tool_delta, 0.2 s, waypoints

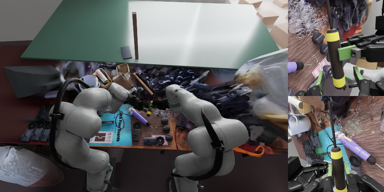R 60 1051 605, -73 65 22, 62 76 -18, 26. L 29 1050 567, 79 57 -23, 55 -82 -16, 65. Camera 1260, 0 83 55, 100 1 0

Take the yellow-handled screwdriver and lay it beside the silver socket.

R500500500500500500474 L502498512501500500499
